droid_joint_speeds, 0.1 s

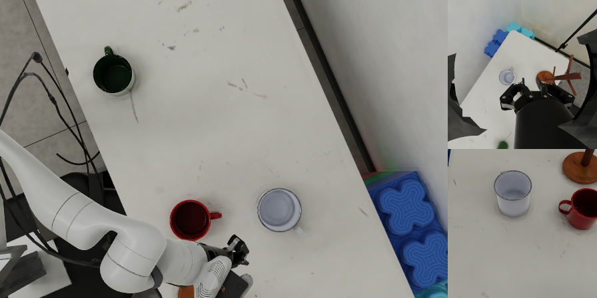R joints 75 103 125 -54 -185 73 182, 549 -234 324, 39 -24 -89, -64 -76 -8, 44. Camera 545 -37 1493, 0 4 -100, 100 -10 0

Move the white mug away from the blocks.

[-0.15, -0.02, -0.10, -0.20, -0.11, -0.19, -0.06, 0.52]
